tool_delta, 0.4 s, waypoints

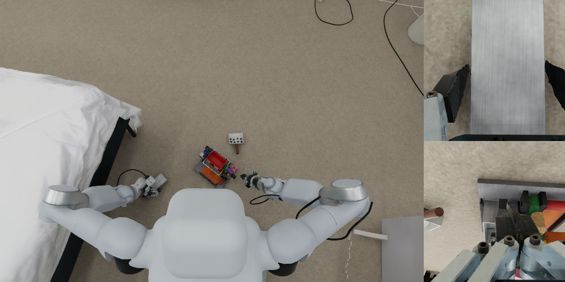R 167 1417 306, -44 81 39, -62 4 -78, 0. L -317 1480 266, 36 87 34, 68 0 -73, 74. Camera 1495, 0 94 34, 100 0 0

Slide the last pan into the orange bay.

R500500500500500500500 L500499500500500500469
